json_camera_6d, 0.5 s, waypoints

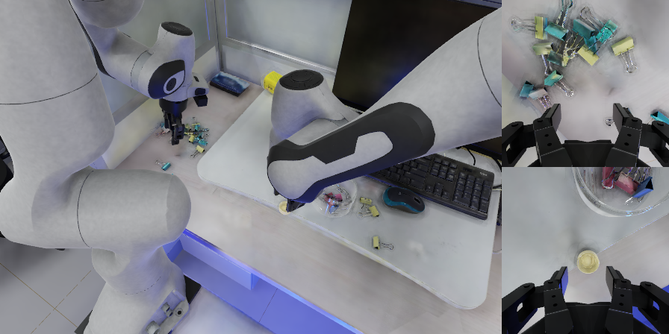R 80 72 757, 0 65 76, 49 67 -56, 46. L -235 -102 953, -22 62 75, 42 76 -50, 61. Camera 735, 0 -64 -76
{"right": {"position": [0.080, 0.072, 0.757], "rotation": [0.874, -0.372, 0.312, 0.486, 0.667, -0.564], "gripper": 0.046}, "left": {"position": [-0.235, -0.102, 0.953], "rotation": [0.880, -0.206, 0.429, 0.420, 0.758, -0.499], "gripper": 0.061}}

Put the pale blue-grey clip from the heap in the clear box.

{"right": {"position": [0.080, 0.072, 0.757], "rotation": [0.874, -0.373, 0.313, 0.487, 0.668, -0.563], "gripper": 0.046}, "left": {"position": [-0.252, -0.121, 0.965], "rotation": [0.893, 0.365, 0.265, -0.201, 0.849, -0.489], "gripper": 0.061}}
